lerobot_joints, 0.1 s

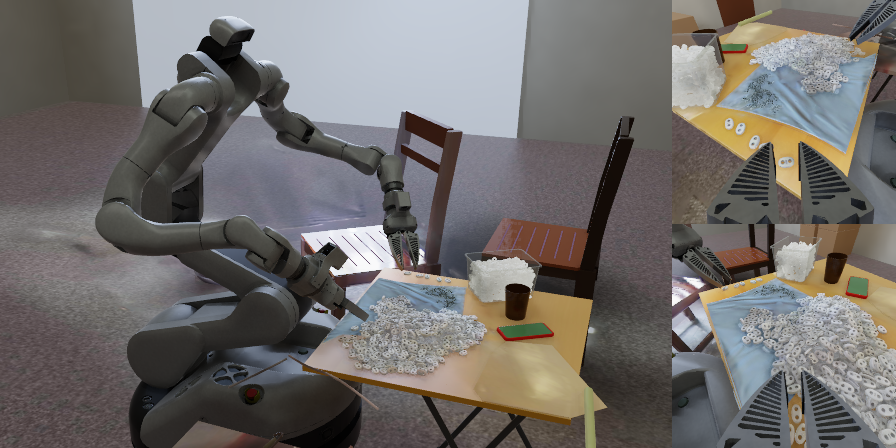R joints -78 -39 5 -129 7 -38 47, 400 -140 60, 43 60 -68, 82 -57 1, 20. L joints 75 52 -8 -101 -17 13 -56, 417 257 32, 38 -64 -67, -86 -51 0, 33. Base. Camera 882 -1600 854, -33 88 -34, 94 35 0
{"right_j1.pos": -78.1, "right_j2.pos": -39.5, "right_j3.pos": 5.4, "right_j4.pos": -128.6, "right_j5.pos": 6.8, "right_j6.pos": -38.5, "right_j7.pos": 46.9, "right_grip.pos": 17, "left_j1.pos": 75.0, "left_j2.pos": 51.7, "left_j3.pos": -8.4, "left_j4.pos": -101.2, "left_j5.pos": -16.6, "left_j6.pos": 12.8, "left_j7.pos": -55.9, "left_grip.pos": 27, "forward.pos": 0.0, "left.pos": 0.0, "turn_left.pos": 0.0}

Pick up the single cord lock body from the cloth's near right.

{"right_j1.pos": -84.3, "right_j2.pos": -34.0, "right_j3.pos": 6.3, "right_j4.pos": -127.0, "right_j5.pos": 3.9, "right_j6.pos": -29.8, "right_j7.pos": 46.4, "right_grip.pos": 17, "left_j1.pos": 75.0, "left_j2.pos": 51.7, "left_j3.pos": -8.4, "left_j4.pos": -101.2, "left_j5.pos": -16.6, "left_j6.pos": 12.8, "left_j7.pos": -55.9, "left_grip.pos": 29, "forward.pos": 0.0, "left.pos": 0.0, "turn_left.pos": 0.0}
